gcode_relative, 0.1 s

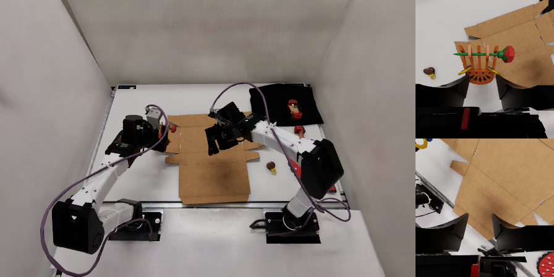R 256 -13 150, 24 53 -82, 56 -76 -33, 57. L 300 226 163, 75 -27 -60, -33 -95 2, 70. Camera -209 2 946, 54 2 -84, 1 -100 -2

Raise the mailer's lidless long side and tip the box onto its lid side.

T1 G91 G1 X-2.3 Y2.5 Z-4.9 A-1.3 B0.8 C-1.4 S63.4
T2 G91 G1 X-3.4 Y13.1 Z-0.3 A0.5 B1.4 C1.7 S28.0
